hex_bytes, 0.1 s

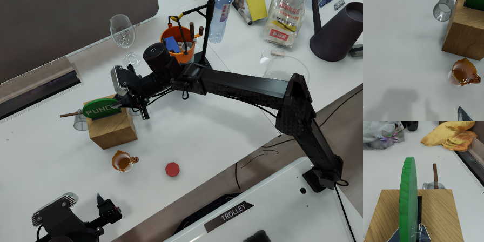R -184 594 290, -90 33 -29, -31 0 95, 6. L -227 564 11, -40 64 66, 86 0 52, 85. Camera 771, 0 93 37, 100 -1 0

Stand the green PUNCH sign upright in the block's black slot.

800800800800800800FFF800800800800800800000
